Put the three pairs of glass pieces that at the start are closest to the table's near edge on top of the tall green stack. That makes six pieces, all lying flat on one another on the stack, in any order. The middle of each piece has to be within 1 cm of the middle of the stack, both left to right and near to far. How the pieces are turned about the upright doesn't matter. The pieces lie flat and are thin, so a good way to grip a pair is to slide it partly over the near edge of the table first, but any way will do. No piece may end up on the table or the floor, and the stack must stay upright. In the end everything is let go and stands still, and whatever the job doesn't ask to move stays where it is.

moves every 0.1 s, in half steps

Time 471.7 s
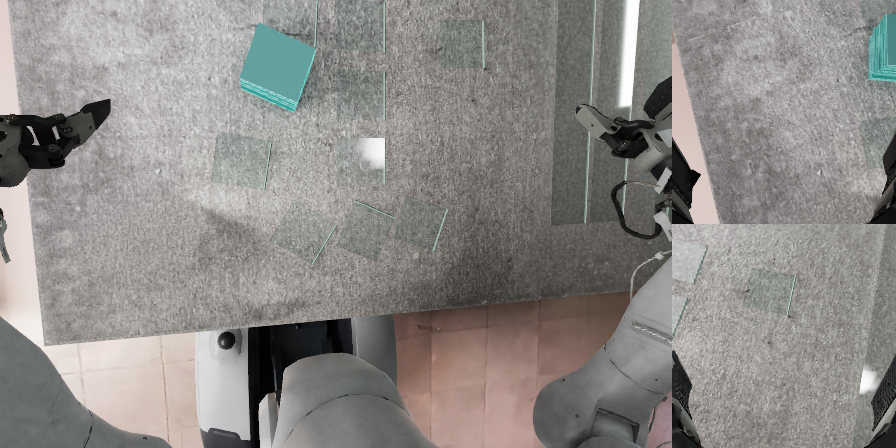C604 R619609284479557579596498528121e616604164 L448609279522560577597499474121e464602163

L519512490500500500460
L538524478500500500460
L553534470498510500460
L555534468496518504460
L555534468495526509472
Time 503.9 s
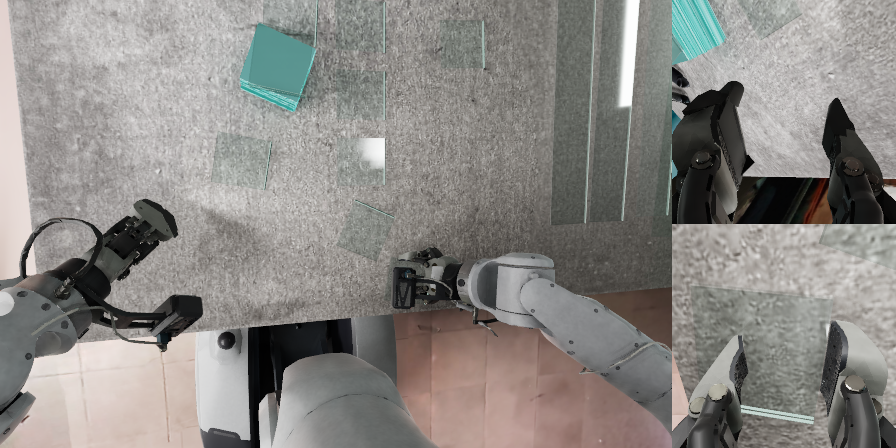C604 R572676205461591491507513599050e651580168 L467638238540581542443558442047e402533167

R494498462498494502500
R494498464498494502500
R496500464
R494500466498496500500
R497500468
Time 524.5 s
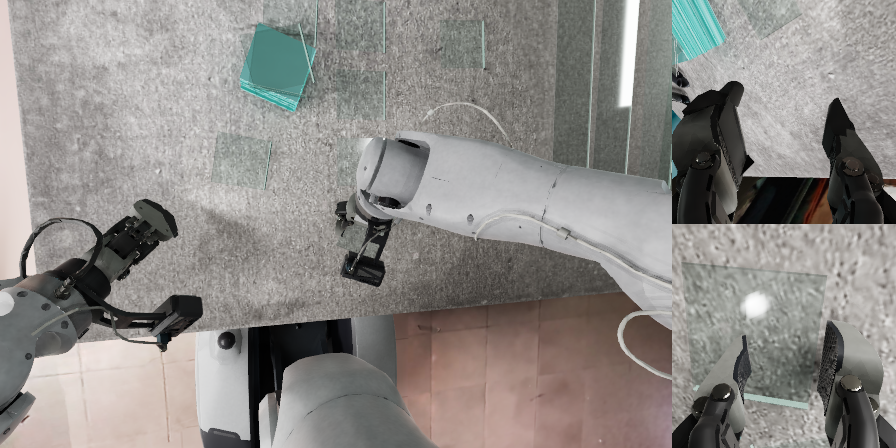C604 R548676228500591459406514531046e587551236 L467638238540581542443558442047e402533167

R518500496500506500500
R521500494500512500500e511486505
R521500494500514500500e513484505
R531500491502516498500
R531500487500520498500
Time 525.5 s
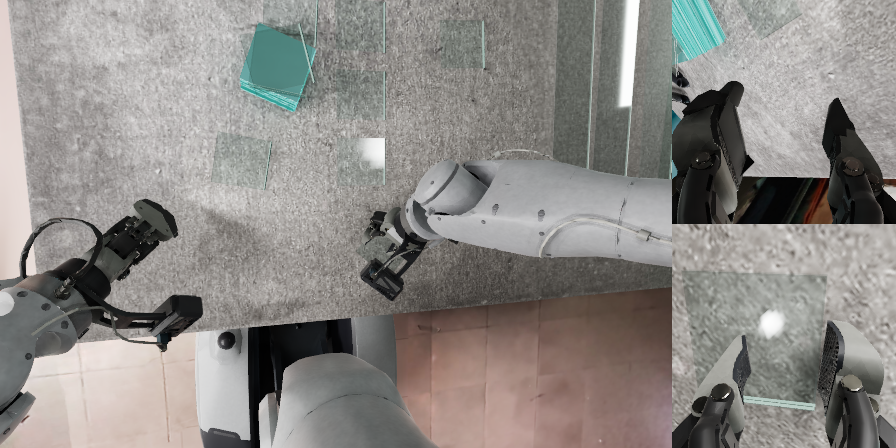C604 R560676220485591462424513563046e606547236 L467638238540581542443558442047e402533167

R541500466500532498500
R536500462498532498500
R536500460498532498500
R532500458498532500500e570506477
R532500456498532500500e570510473
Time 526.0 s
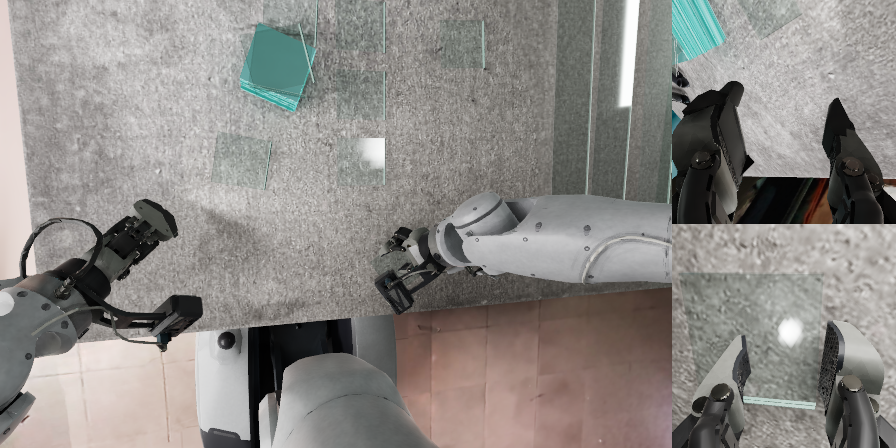C604 R567676212475591468444514582046e620547233 L467638238540581542443558442047e402533167

R526500457498532500500
R522500458498528498500
R518500462498524498500
R514500464498522500500
R513500467498522500500
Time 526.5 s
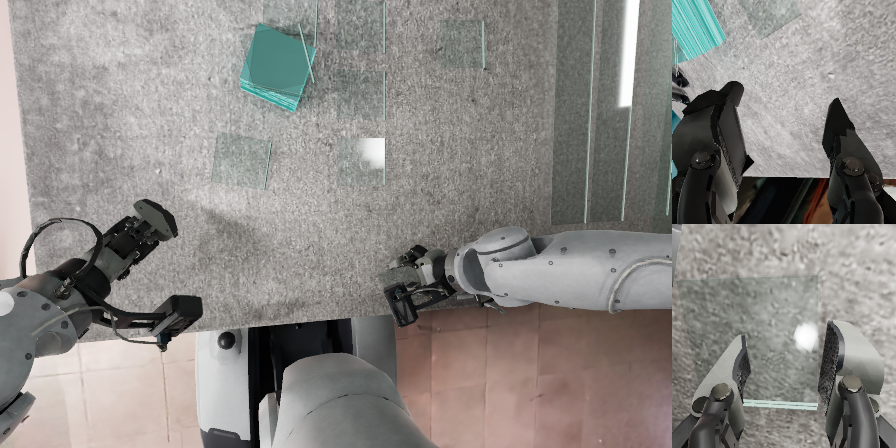C604 R571676203468591474464514592046e631549227 L467638238540581542443558442047e402533167

R513500467500522500500
R510500465500520498500
R510500463498520498500
R506500465498520500500e535516470
R507500469498520500500e533516470
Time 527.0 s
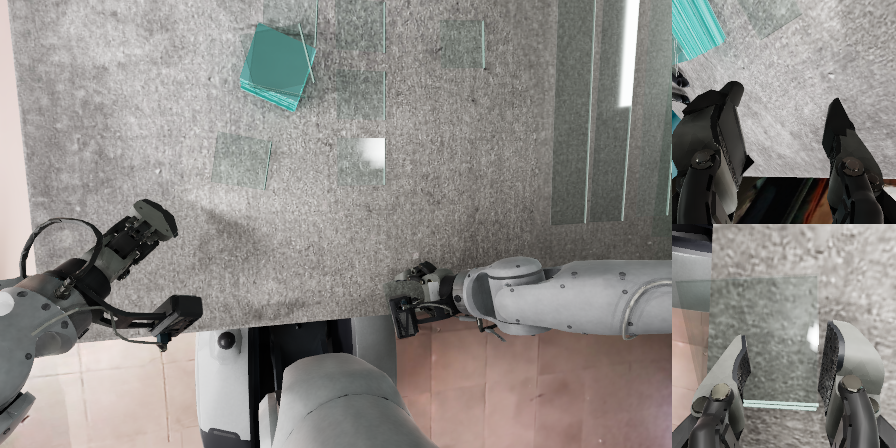C604 R573676197465591480479513597047e637551222 L467638238540581542443558442047e402533167

R504500477498514500500
R504500481498510500500
R502500484500510500500
R503500486500508498500
R501500492
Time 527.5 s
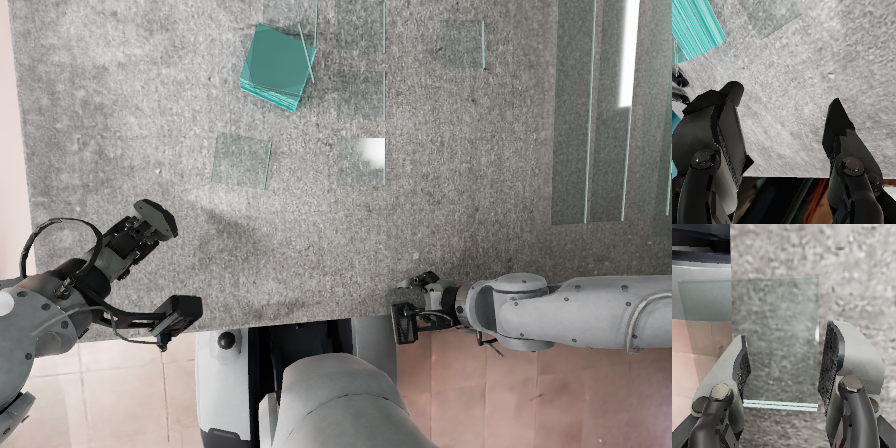C604 R573676193463591483489514598047e641553219 L467638238540581542443558442047e402533167

R500500500
R500492502
R500482502
R500486502
R502494500
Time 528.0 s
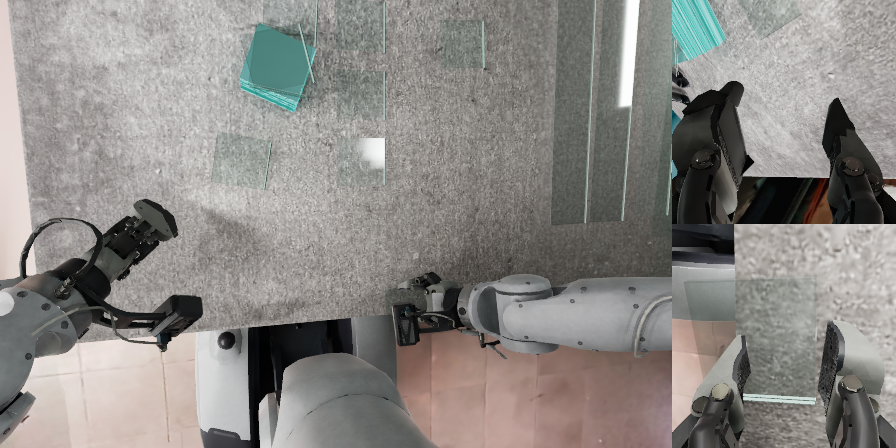C604 R573673193463591483490514598047e641551219 L467638238540581542443558442047e402533167

hold
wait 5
R515498492515496505500
R530494483529490507500
R543490467531490507500
R541490468533490507500
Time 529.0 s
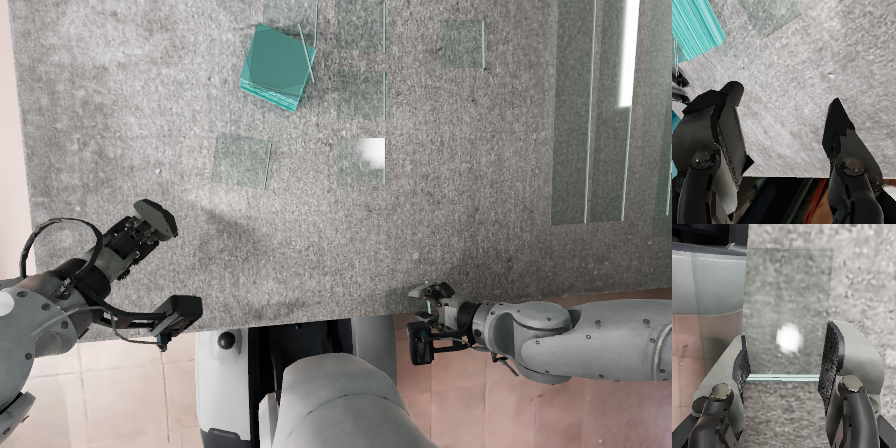C604 R578672191460591497483496599047e646550215 L467638238540581542443558442047e402533167

R543494467533492505495
R540498462533492505495
R538500460531490505493e521524466
R540502458531488505500e520528460
R540506462533490505494
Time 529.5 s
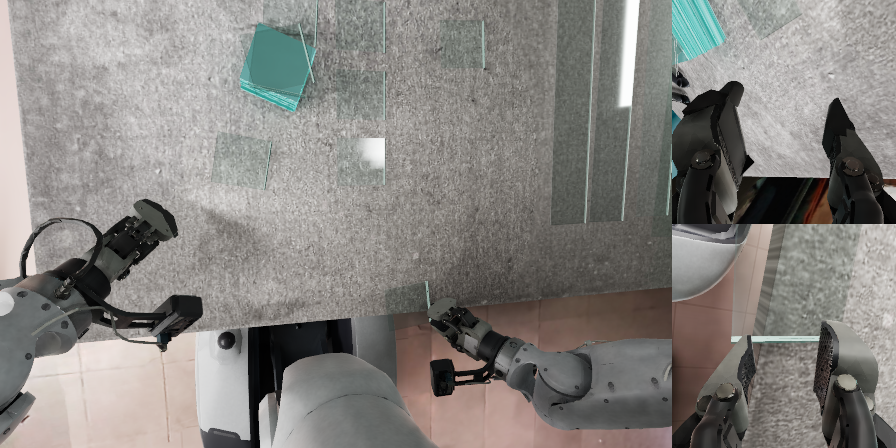C604 R587671185453585524475460588039e651555206 L467638238540581542443558442047e402533167

R542510459533490505500
R532516462533490505494e520544438
R524522465531490505500e522546425
R516522478533492505494
R508522481533492505500
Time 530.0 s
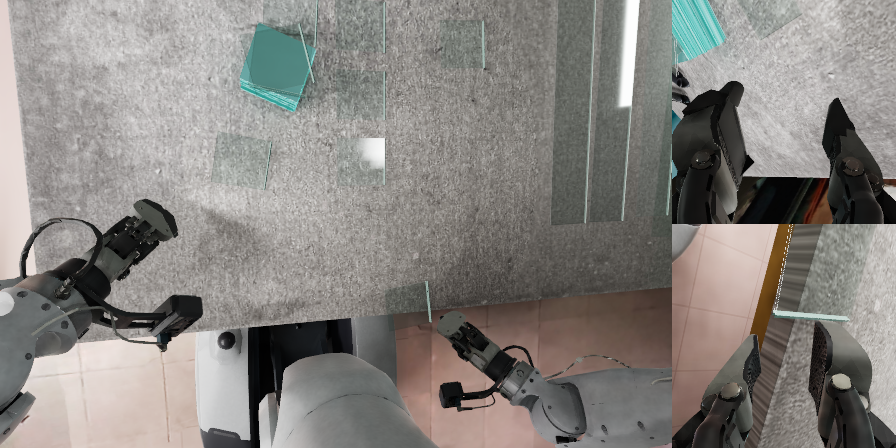C604 R593674179445571544470434569032e654566193 L467638238540581542443558442047e402533167

R493522487533490507500e492554445
R485522492533488507500e492550441
R488516501533492505500
R486512501526492503500
R482508504521494504500
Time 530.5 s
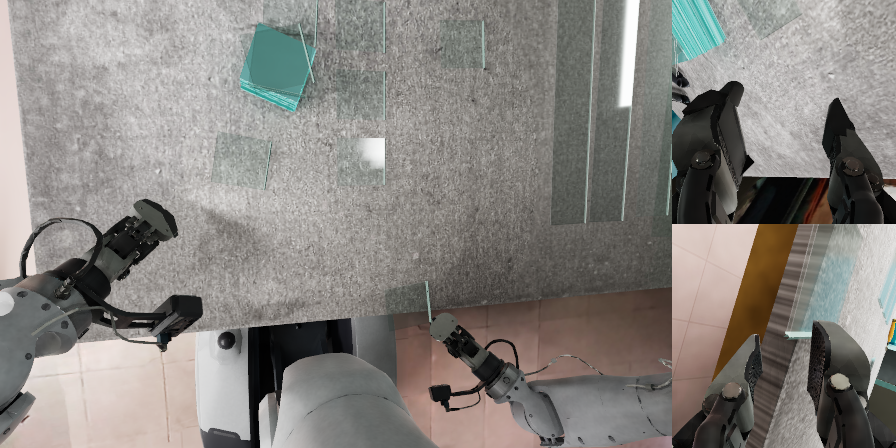C604 R590677180438554557468417545030e651577183 L467638238540581542443558442047e402533167

R488504503510496503500
R488502503510496503500e499510476
R486500505517494504500e499512470
R491502507519496504500
R490502505516496502500
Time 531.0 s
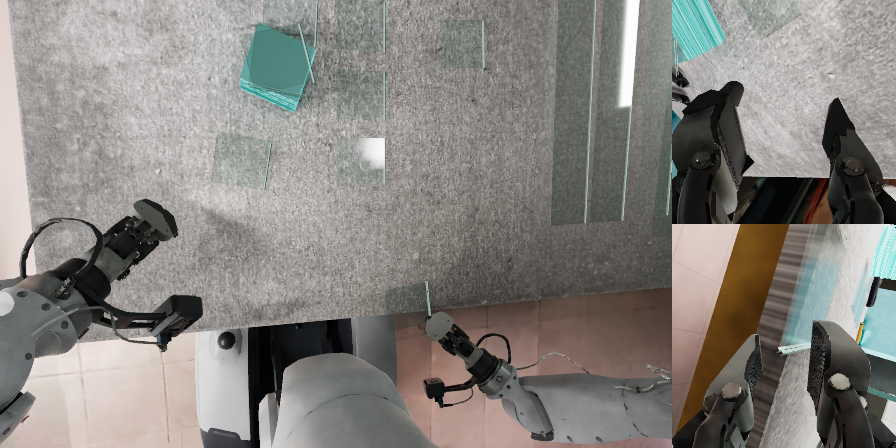C604 R587677181434545560469411532030e649581178 L467638238540581542443558442047e402533167

R490500503510498503500
R496502500
hold
hold
hold
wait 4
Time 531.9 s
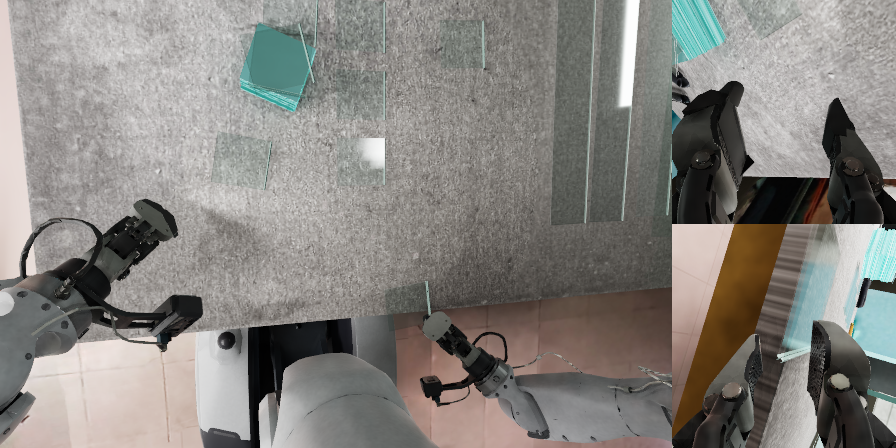C604 R586678182433542561469409529030e648582177 L467638238540581542443558442047e402533167

R498498500500500500481
R500498500500500500481
R500498500500500500475
R502496502500500498485
R502488502500500498488
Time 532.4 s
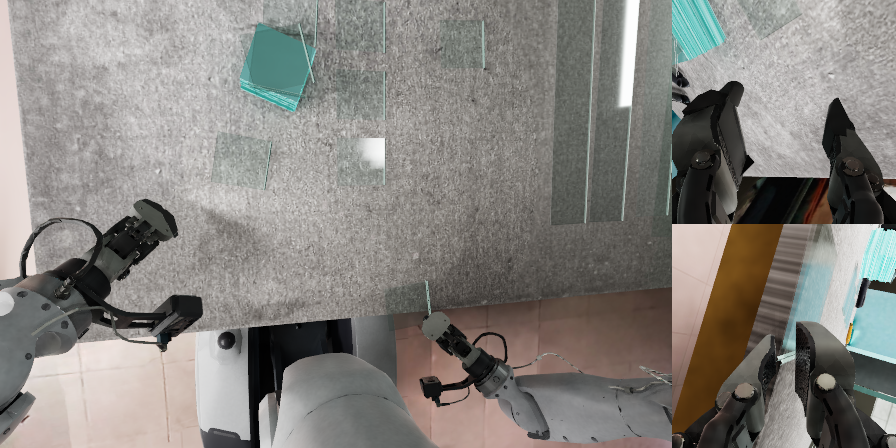C604 R586677182433542562469409529012e649581177 L467638238540581542443558442047e402533167

R502480502498500498488
R500464504500498500489
R501450508502496502490e535454490
R499428528502496504491e547432491
R499414550502498504493
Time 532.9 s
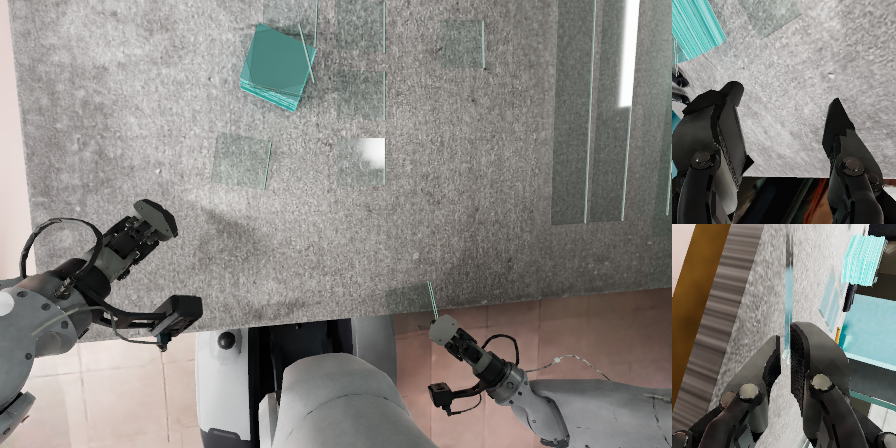C604 R584664185430540559470409527005e656571177 L467638238540581542443558442047e402533167

R492414573504498504495
R485418584505498506496
R478428593507498505500
R474436595507496505496
R473448585507496505496
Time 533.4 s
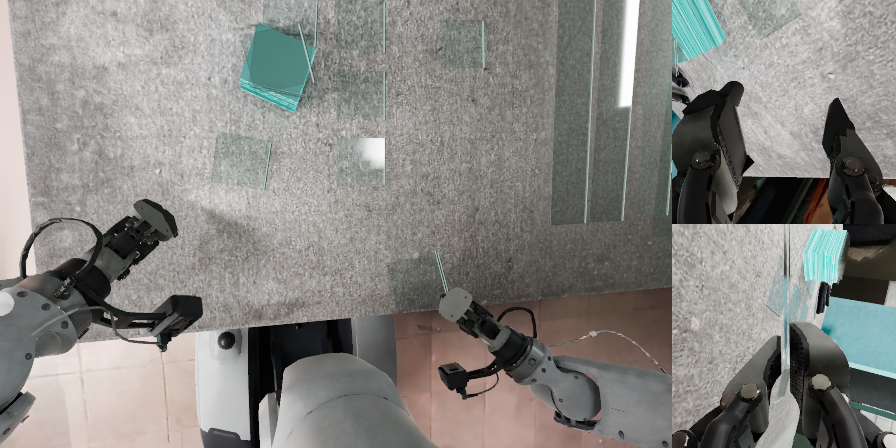C604 R579649202427536558473407525005e663556178 L467638238540581542443558442047e402533167

R474456577506498503496e507478491
R473464569504498504496e505486493
R473466567503498506496
R471472565502498504496
R469470568504496504496
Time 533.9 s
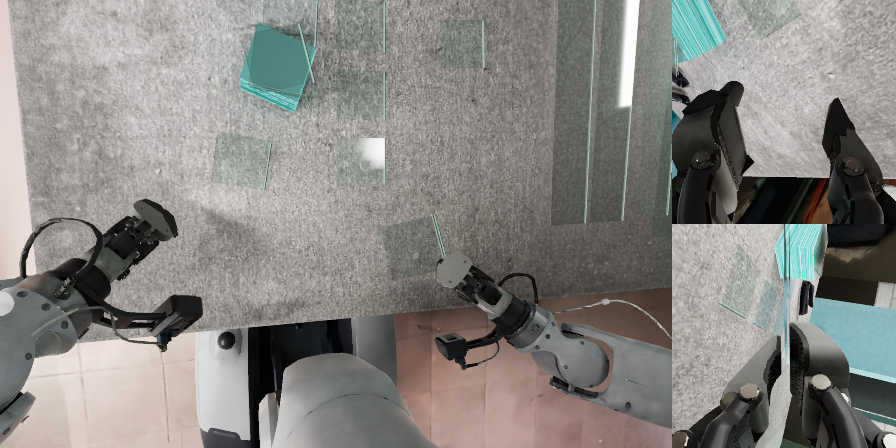C604 R572640221425533557475406522005e663553178 L467638238540581542443558442047e402533167

R465472566505496506496
R465474568505496506496
R463476564504496504496
R463478566506496503496
R461478566505496506496
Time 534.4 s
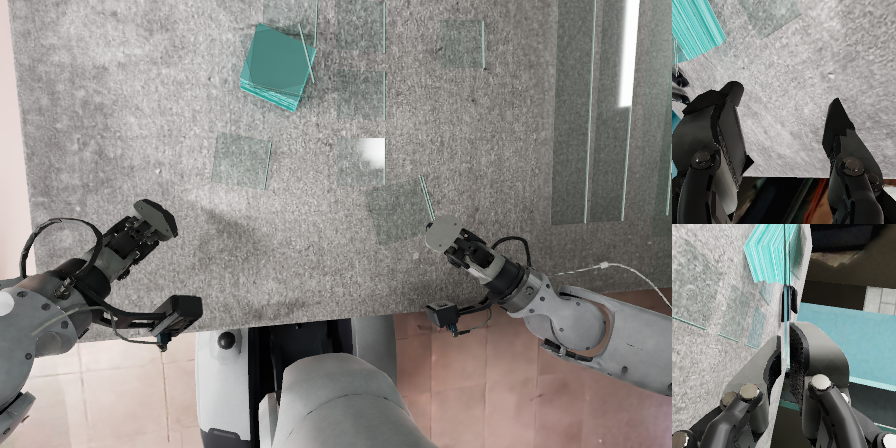C604 R564635237422528556478404518005e661556185 L467638238540581542443558442047e402533167

R461480566505496506496
R461482564504494504496
R459484565504494504496e481524528
R459484567504496504496e479526528
R459488565503498506496
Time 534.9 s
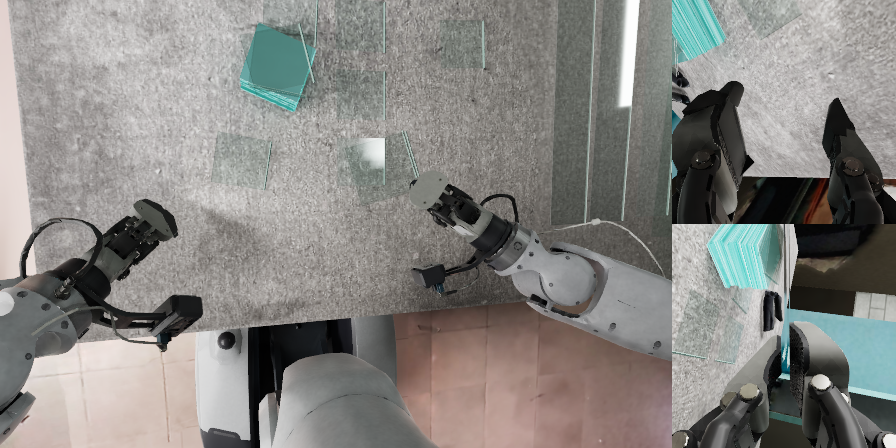C604 R556632252420525555480403515005e657560192 L467638238540581542443558442047e402533167

R458490561502496504496
R456490563504496504496
R454490563505496506496
R454494563502494504496
R454494563502494504496
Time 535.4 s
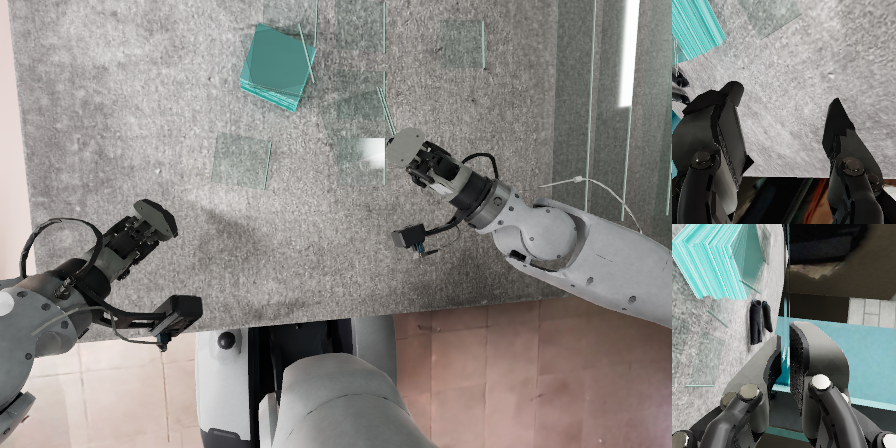C604 R546631269418521552483402513005e649566202 L467638238540581542443558442047e402533167

R454494563504496504496
R450500562504496504496
R450502560504496504496e449532532
R450506560505496506496e445534530
R450514556503496506496
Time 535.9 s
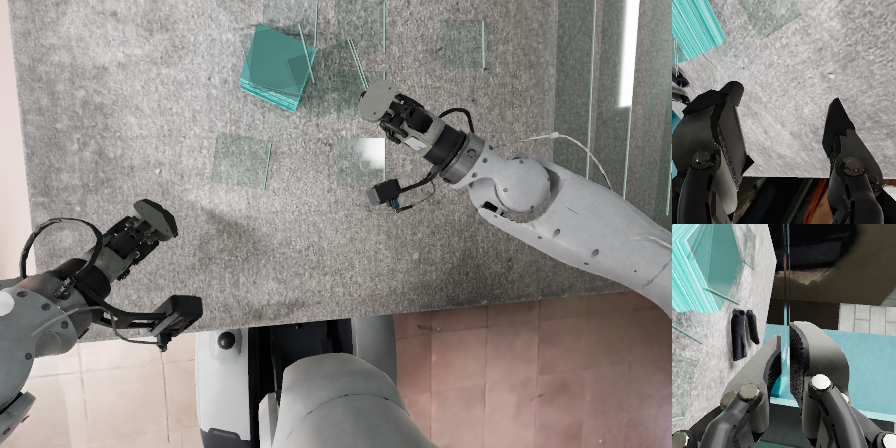C604 R536631283416517551486401510005e638572210 L467638238540581542443558442047e402533167

R449518554
R452526545502496504496
R457532535505496506496
R468534521
R477534510500498504496
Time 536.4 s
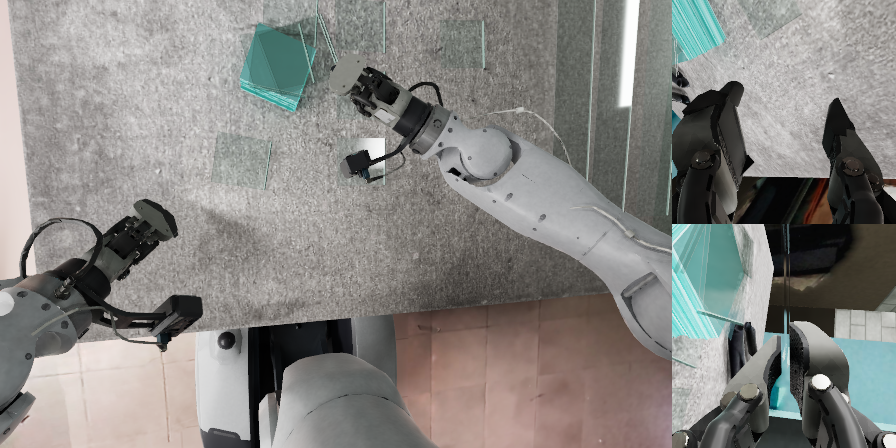C604 R527639293414514549488401507005e622579216 L467638238540581542443558442047e402533167

R484530504
R490530501500498502496
R492516499
R496514500
R496512498
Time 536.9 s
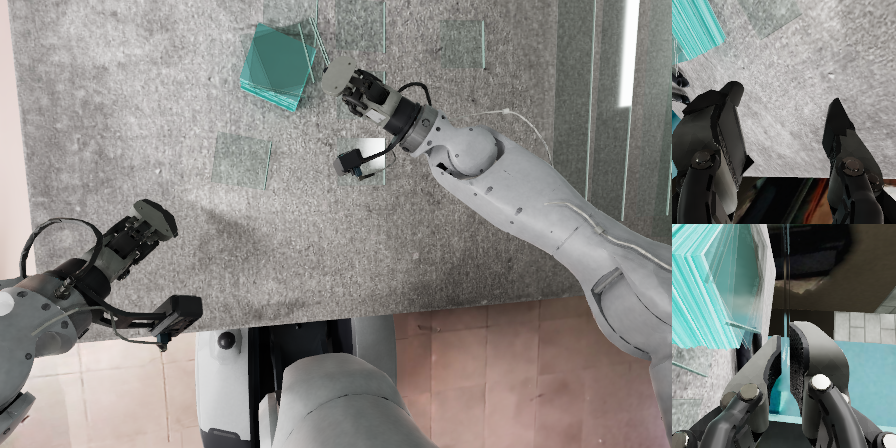C604 R525645294413512548490401507005e615583216 L467638238540581542443558442047e402533167

R496514498
R496510496
R498510498
R498512498
R498510498
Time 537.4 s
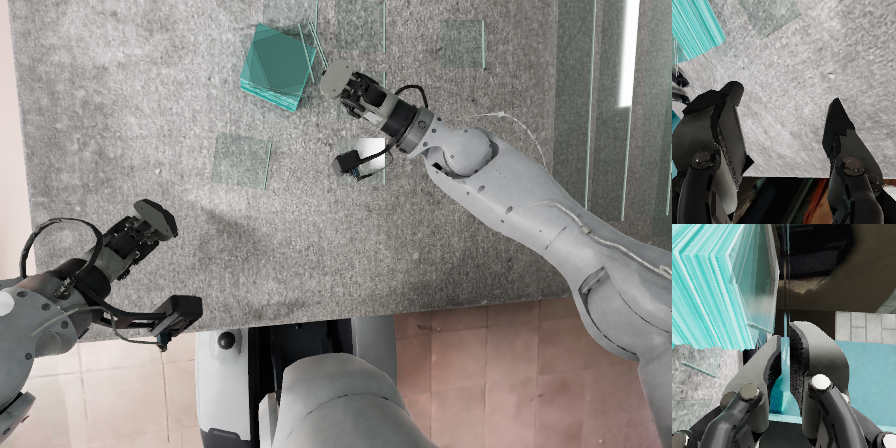C604 R525648294413512548490401507005e612584216 L467638238540581542443558442047e402533167

R496504498
hold
hold
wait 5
R500502500
R498506500
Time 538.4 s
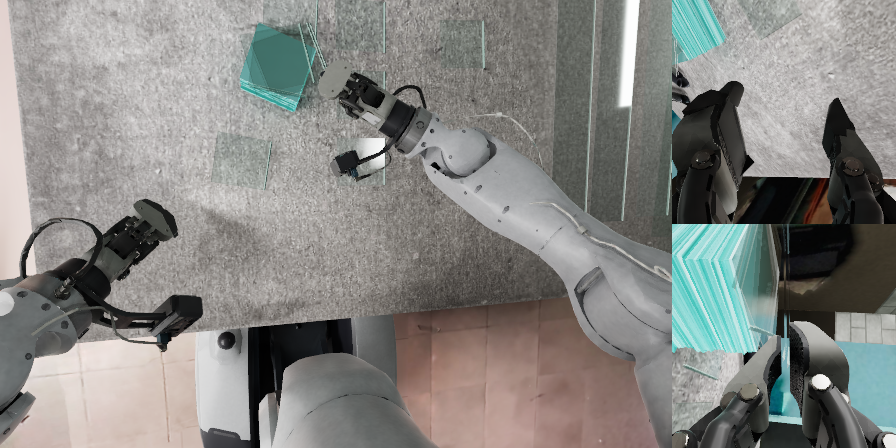C604 R524648294413512548490401507004e612584216 L467638238540581542443558442047e402533167

R498506500493500487514
R496506500485498471509
R498498502484498465510
R501496506484498465500
R498494502485498469507
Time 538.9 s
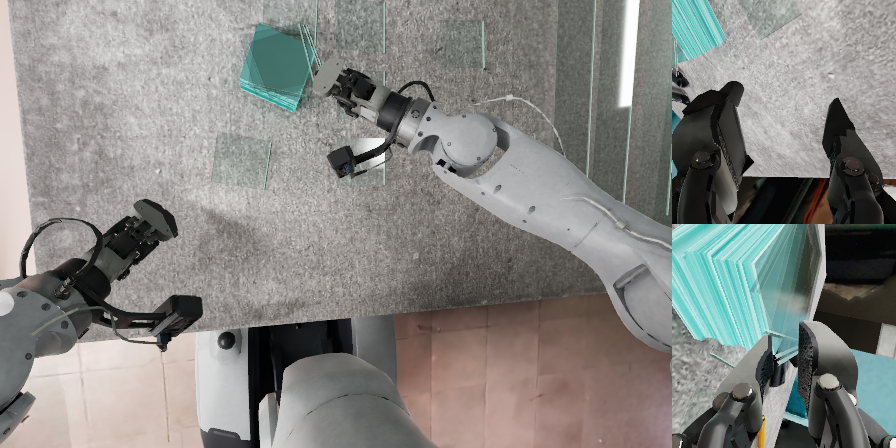C604 R523651294419539544466408520016e618576220 L467638238540581542443558442047e402533167

R498490504485500471506
R496490504485500471508
R495490507487498471505
R493490507489498473507
R490492505487498473505
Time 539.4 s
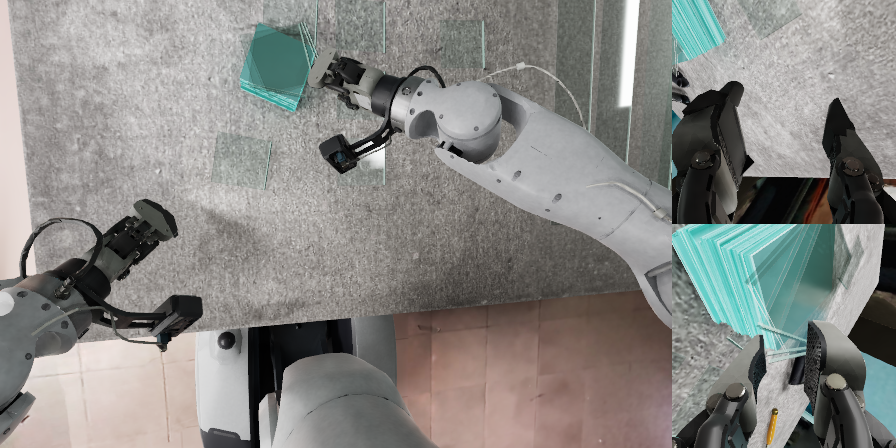C604 R523650294433564536444423532026e617568226 L467638238540581542443558442047e402533167

R488494505487500473509
R487492507487500473507
R489494507487498473510
R489494509487498471507
R491498507487500473509
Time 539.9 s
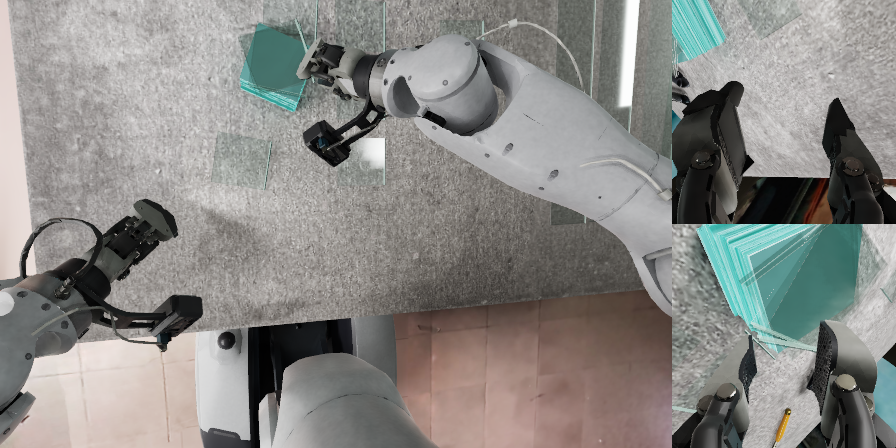C604 R522650295451583527428444541039e608562232 L467638238540581542443558442047e402533167

R488498505490500477506e445488514
R506498497492498483506
R517494492495498488500
R544488481500500496500
R561484471
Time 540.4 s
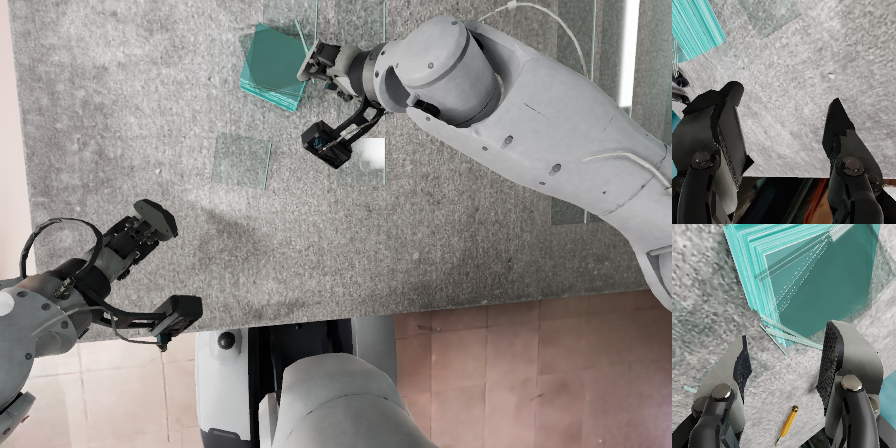C604 R525648292459588522422453543046e607559233 L467638238540581542443558442047e402533167

R575482468502502504500
R550486483
R552462480502502504500
R559430472505500508500
R572422472503502506514
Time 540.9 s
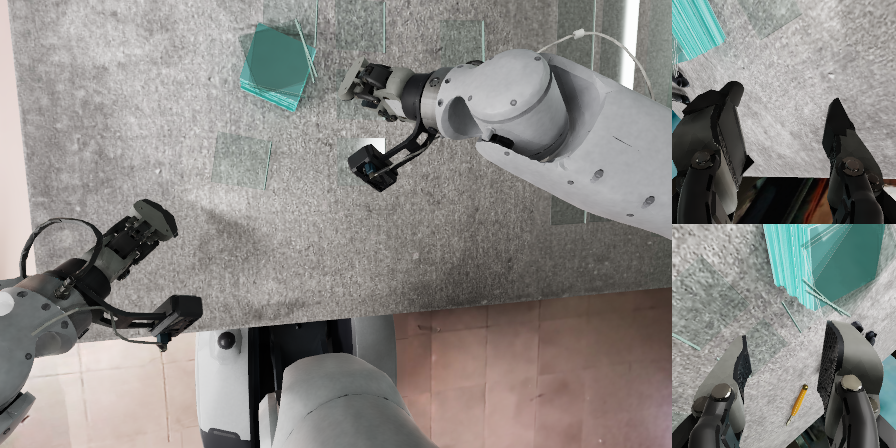C604 R536640285455586524425449541046e625555228 L467638238540581542443558442047e402533167

R572430474502502500514
R541460486502502498509e543466483
R518484498e514480497
R506502501
R504502500
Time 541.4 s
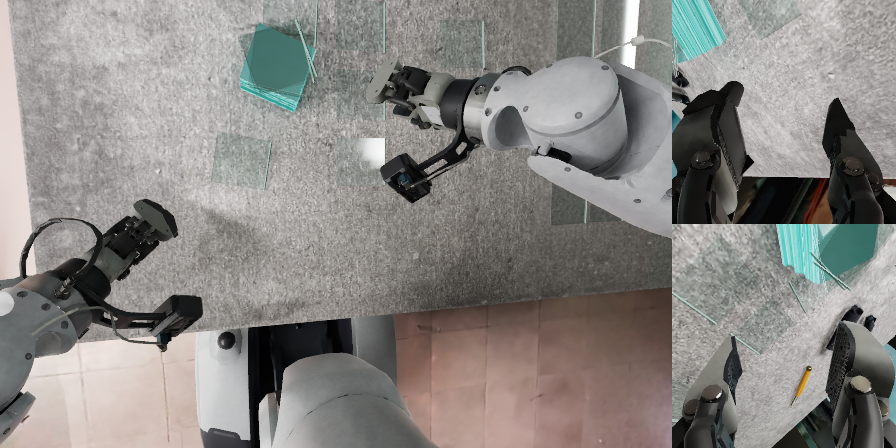C604 R545631282455586525425449542058e635549224 L467638238540581542443558442047e402533167

R504502500
R504502500
R504502500
hold
hold
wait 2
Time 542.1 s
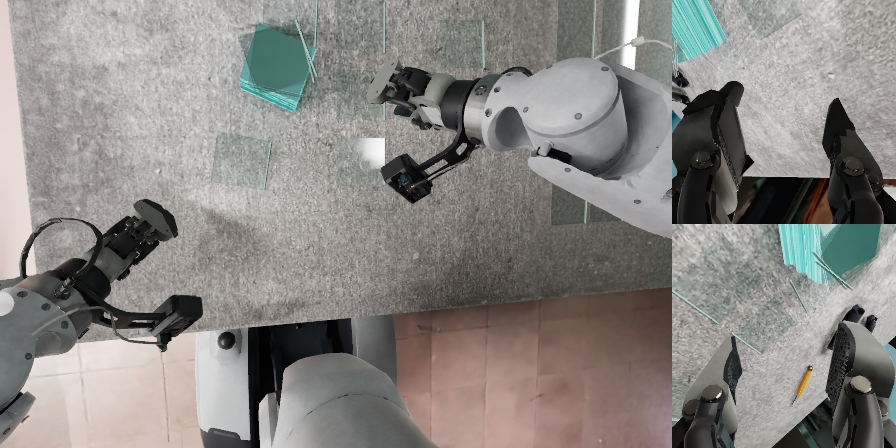C604 R545631282455586525425449542058e635549224 L467638238540581542443558442047e402533167

hold
hold
hold
hold
hold
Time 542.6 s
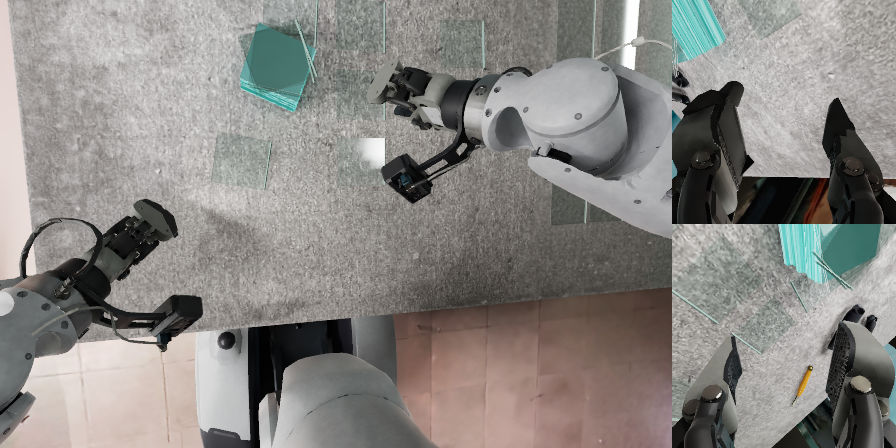C604 R545631282455586525425449542058e635549224 L467638238540581542443558442047e402533167

hold
hold
hold
hold
hold
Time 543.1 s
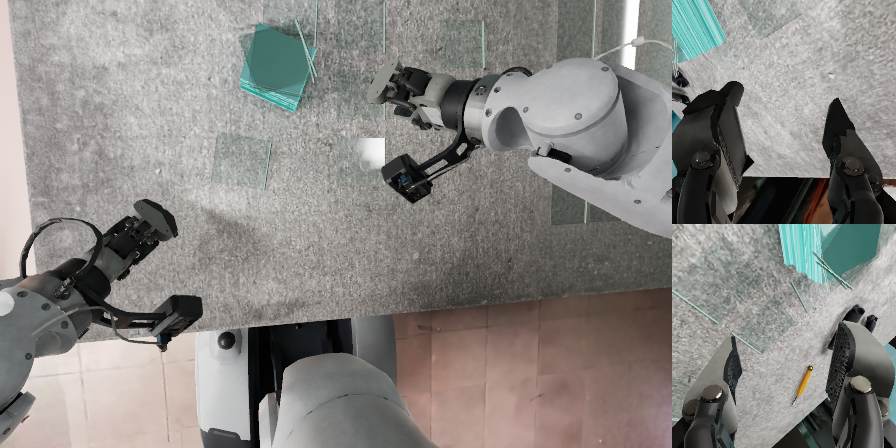C604 R545631282455586525425449542058e635549224 L467638238540581542443558442047e402533167

done
